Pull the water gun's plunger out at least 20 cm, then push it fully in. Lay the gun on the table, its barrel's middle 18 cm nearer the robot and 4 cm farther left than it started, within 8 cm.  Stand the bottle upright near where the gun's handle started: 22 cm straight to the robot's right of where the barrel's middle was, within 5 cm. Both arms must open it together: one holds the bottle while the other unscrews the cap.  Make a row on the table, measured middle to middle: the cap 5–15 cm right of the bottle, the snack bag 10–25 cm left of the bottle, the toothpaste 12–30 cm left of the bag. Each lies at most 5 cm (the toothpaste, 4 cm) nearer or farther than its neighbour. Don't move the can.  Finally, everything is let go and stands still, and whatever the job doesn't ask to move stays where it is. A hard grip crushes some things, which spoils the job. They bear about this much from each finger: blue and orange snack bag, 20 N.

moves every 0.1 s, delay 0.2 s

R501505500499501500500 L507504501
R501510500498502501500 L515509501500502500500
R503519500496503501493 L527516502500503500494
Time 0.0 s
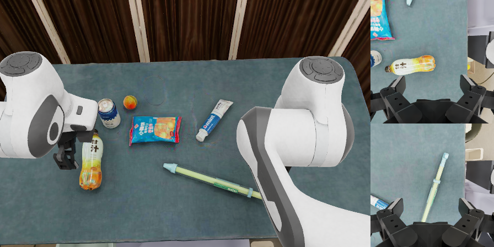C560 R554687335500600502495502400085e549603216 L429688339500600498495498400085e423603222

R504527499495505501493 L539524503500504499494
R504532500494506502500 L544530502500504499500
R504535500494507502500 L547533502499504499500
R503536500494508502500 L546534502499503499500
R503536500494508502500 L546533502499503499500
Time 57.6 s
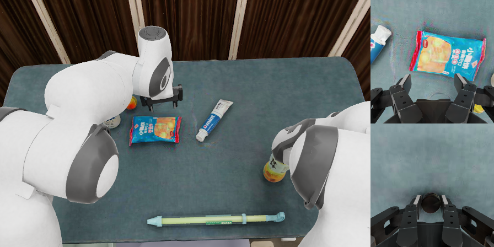C560 R596759349499600499503499400029e562606290 L477734399501600496401500484068e445613303

R501502500 L490493520504509500500
R501502500 L493493517504507500500
R501502500 L494492517504507500500
R501502500 L494492516504507500500
R501502500 L494492517504507500500
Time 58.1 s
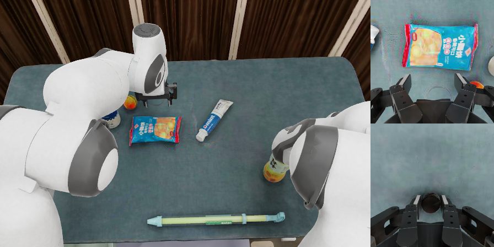C560 R596759349499600499503499400029e562606290 L473735403500600496400500495068e444614305

R501502500 L495492516503506500500
R501502500 L497492514503504500500
R501502500 L498492512503503500500
R501502500 L499491510503502501500
R501502500 L500491509503502501500
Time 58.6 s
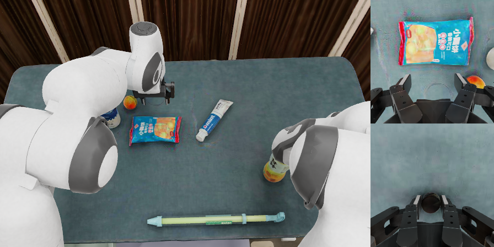C560 R596759349499600499503499400029e562606290 L471735405500600497400500500068e444615306

R501502500 L500490509503502500500
R501502500 L500491508
R501502500 L499494505
R501502500 L499496502
R501502500 L499498499
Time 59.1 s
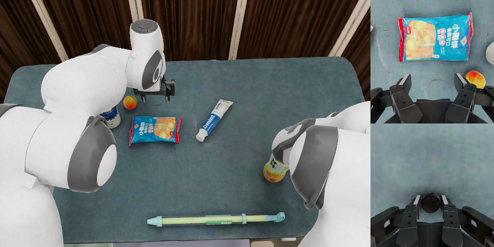C560 R596759349499600499503499400029e562606290 L471734408500600499400500502068e443615307

R501502500 L500499498
R501502500 L501499498
R501502500 L500499498
R501502500 L499499497
R501502500 L499499497
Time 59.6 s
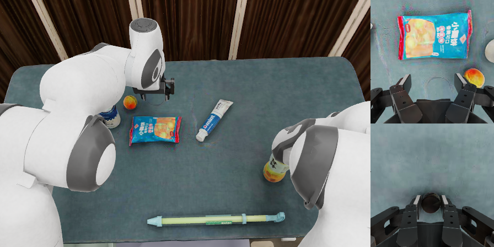C560 R596759349499600499503499400029e562606290 L471733408500600499400500503068e443615307

R501502500 L499499497
R501502500 L499499497
R501502500 L499499497
R501502500 L499500497
R501502500 L499500498
R501502500
R501502500
R501502500
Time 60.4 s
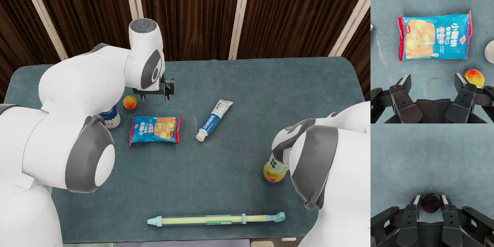C560 R596759349499600499503499400029e562606290 L471733408500600499400500502068e443614307

R501502500
R501502500 L500507503
R501502500 L500514505
R501502500501500500517 L500528509
R501502500501500500517 L499542513
R501502500501500499517 L500546514
R500500500501500499510 L500552514
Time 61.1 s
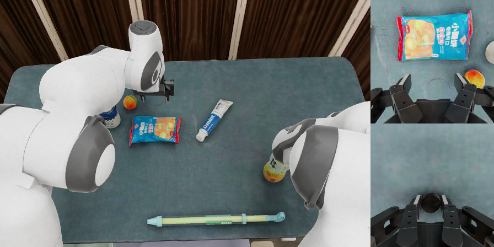C560 R596759349499600499503499400032e562606290 L471735408500600500400500502068e443615307

R499497499 L502554515
R499495499 L504545515
R499482498 L505539514
R500469498 L506533514
R501454498 L506525513
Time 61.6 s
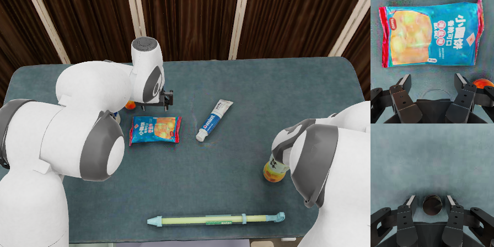C560 R597759350500600500503500400046e563606290 L469751408499600500400499502068e445622314

R500444496 L506519513
R498452494 L505513512
R500452489499502501516 L505510512
R503454483498502501516 L505508511
R504458480498502501513 L505508510
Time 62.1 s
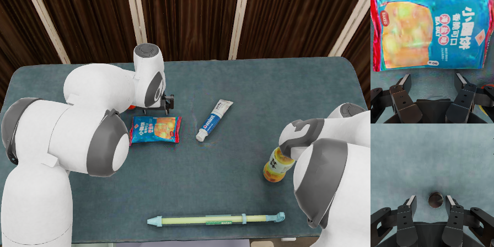C560 R599747352500600502504502400047e561602281 L469757409499600500400499502068e446626317

R508455477498502500516 L504508510
R510453474498502500512 L504508510
R513451471498503500509 L504508509
R513451471499503500512 L503506506
R512455473499503500511 L502503503
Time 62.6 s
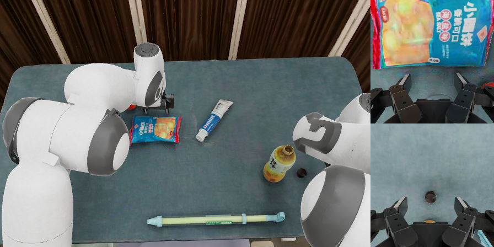C560 R604734348500600501505501400073e560598268 L470758411500600500400500503068e446627318

R509460475499502500509 L502500501
R507467478 L501498499
R505473480 L501497498
R503481484 L500497497
R502484485 L499498496
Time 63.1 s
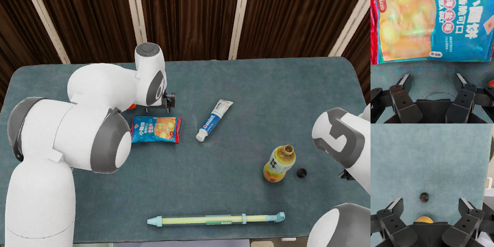C560 R609720343500600502502502400085e558596255 L471760413500600500400500503068e446629320

R502485486 L499498496
R503485486 L499498496
R504485486 L499497497
R504485486 L499497498
R504485486 L499497498
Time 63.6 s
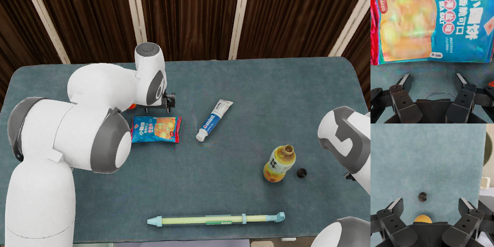C560 R611716341499600502502502400085e557596251 L471760412500600500400500502068e446629320

R503486487 L499497498
R502488488 L499497498
R501490489 L499498498
R500492489 L499499498
R500493489 L499500498
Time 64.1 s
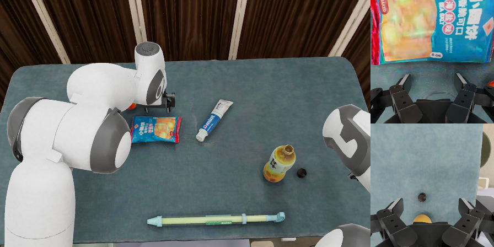C560 R612714340499600502502502400085e557596249 L471759412500600499400500502068e446629319

R499494491 L499501498
R499496494 L499501498
R498498498 L499501498
R497501500
R497502501
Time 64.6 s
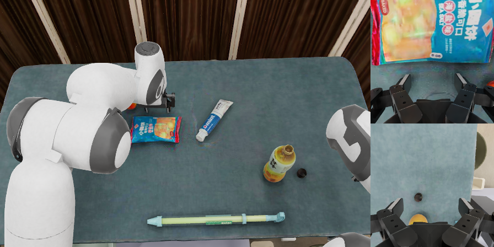C560 R613712337500600500502500400085e556596246 L471759412500600499400500502068e446628319

R497503500
R498503500
R499503499
R500502500
hold
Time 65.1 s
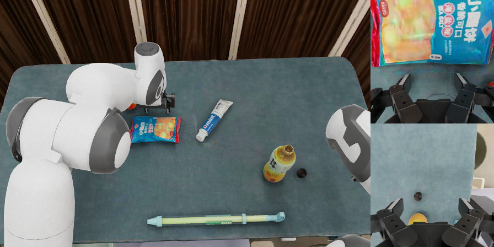C560 R612711337499600500503500400085e556596246 L470759411500600499400500502068e446628319

hold
hold
L500501499
L500500497
L499500491501498500500
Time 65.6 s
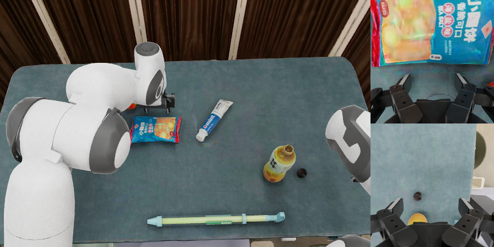C560 R612712337499600500502500400085e556596246 L470759411500600499400500502068e446628319

L499500486501496500500
L498499477501491500500
L498499470501486500500
L498498464501481501500
L498497459501478501500
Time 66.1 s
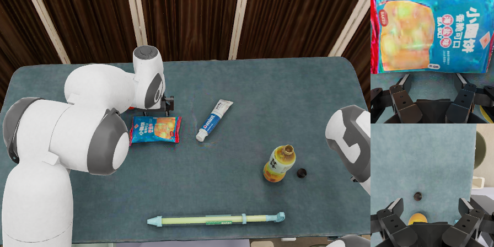C560 R612712337499600500502500400085e556596246 L469760407500600499400500499068e445626317

L499497457501476501500
L501497456501475501500
L503496456501475501500
L505496457502475501500
L508496458502475500500
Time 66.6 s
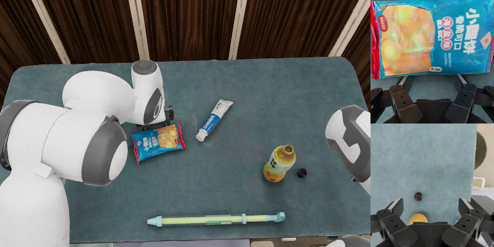C560 R612712337500600500502500400085e556596246 L469760393500600498404500473068e447620311

L510496459502474500500
L513496460502474500500
L514496461502475500500
L518496463502475500500
L520496464501475500500
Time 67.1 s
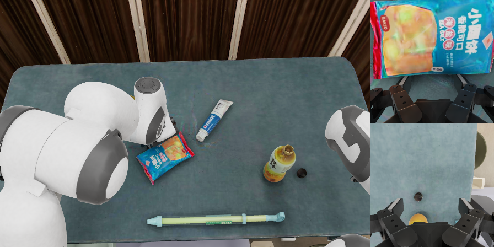C560 R612712337500600500502500400085e556596246 L473760378500600498416499446068e449614303

L522497466501475500500
L524497468502475500500
L527497470502475501500
L529497471502474501500
L531497474502474500500
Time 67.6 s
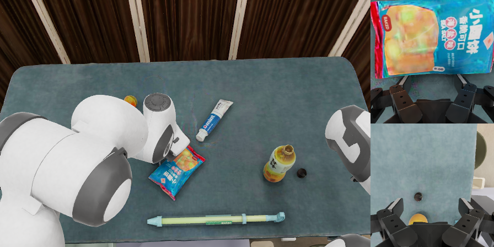C560 R612712337500600500502500400085e556596246 L480760365500600498435499424068e452611296

L533497476502475500500
L533498478502475500500
L534498481502475500500
L535498484502475500500
L533498487502477500500
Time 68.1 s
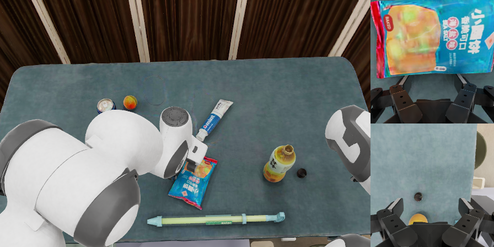C560 R612712337500600500502500400085e556596246 L492759354500600498460498408068e456609290

L528499492502481500500
L526499496502484500500
L523499500501486500500
L522499503501488500500
L520500504501490500500
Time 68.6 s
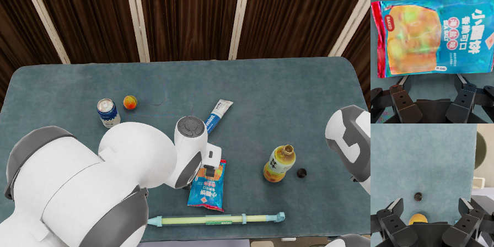C560 R612712337500600500502500400085e556596246 L501759347500600499483499402068e460609286

L519501504501491500500
L516502505501493501500
L516503505501493501500
L517503505500493501500
L517504504500493501500
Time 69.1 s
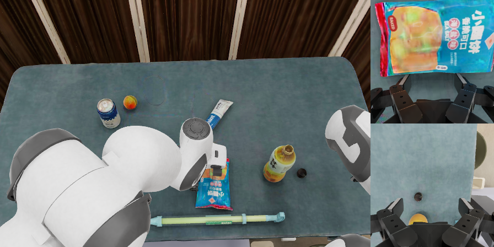C560 R612712337500600500502500400085e556596246 L505758346501600499492500400068e461609285

L515504505500495501500
L513505505500496501500
L511505506500497502500
L510506506500497502500
L509506506
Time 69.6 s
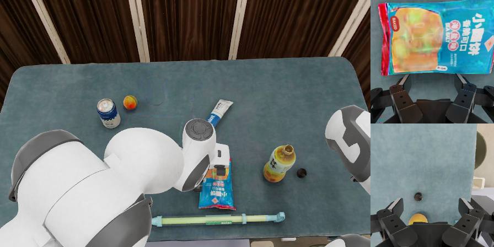C560 R612712337500600500502500400085e556596246 L507757346502600500497500400068e462609284

L509506506
L508506506
L506505505
L503504503
L501503502
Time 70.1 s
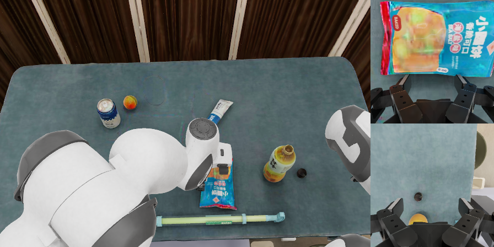C560 R612712337500600500502500400085e556596246 L509758347501600500499500400068e463610285

L499502500
L498501499
L499499499
L500497499
L500496500
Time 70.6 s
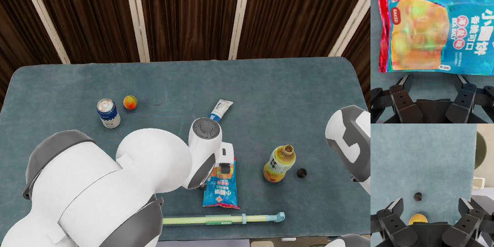C560 R612712337500600500502500400085e556596246 L509760348499600500500500400068e465612285

L500496499
L500496499
L499496499
L499496499
L499496499
L499497499
L498498499
L498499498
L497500498
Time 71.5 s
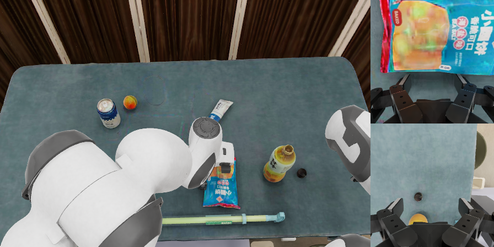C560 R612712337500600500502500400085e556596246 L510759348500600500500500400068e465611285

L497500498
L498500499
hold
hold
hold
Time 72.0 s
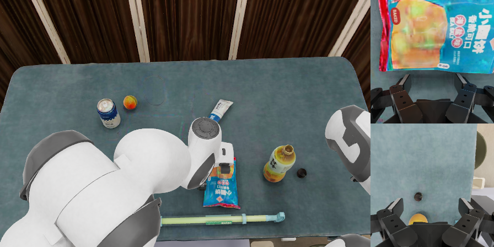C560 R612712337500600500502500400085e556596246 L509759347500600500500500400068e464611285

hold
L498496501
L496492501
L494477502
L493463504500499500500
L496456511499493500500
L501454516499487500500
L507463525499481500500
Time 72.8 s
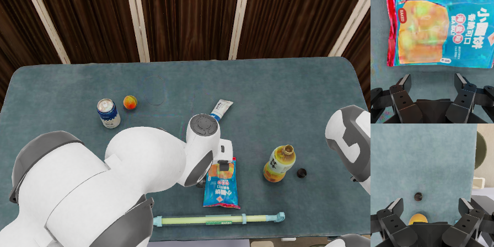C560 R612712337500600500502500400085e556596246 L508754349500600501499501400068e461609284

L512474534499477501500
L515484541498474502500
L517490546498473502500
L519494549498472503500
L520497551498471502500
